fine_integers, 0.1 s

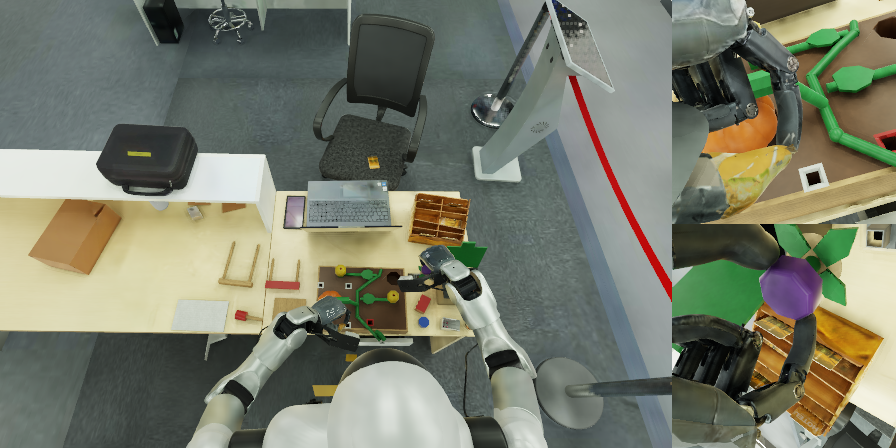R 472 -266 173, 6 -11 -99, 92 39 1, 33, tips 27 108 126, 18 149 137, 2 107 74, -20 110 78, -39 109 74. L 312 16 133, -26 -30 -92, -84 53 7, 0, tips 56 -122 107, 53 -130 124, 28 -105 68, 7 -114 72, -12 -119 68. Camera 79 48 1291, 46 -1 -89, -4 -100 -1
47245,-26602,17336,16727,25288,-889,3342,2706,10827,12619,1817,14877,13651,199,10701,7403,-1950,10993,7762,-3945,10854,7414,31211,1577,13304,13481,-24029,1905,0,5607,-12177,10659,5328,-12970,12416,2841,-10512,6769,728,-11433,7187,-1248,-11948,6808

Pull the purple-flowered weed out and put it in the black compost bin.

46766,-28556,17434,16743,25148,-1085,0,2704,10819,12623,1816,14872,13650,199,10701,7401,-1951,10993,7761,-3945,10854,7413,31218,1580,13308,13496,-24018,1916,0,5601,-12153,10684,5306,-12887,12379,2841,-10513,6769,728,-11433,7187,-1248,-11948,6808
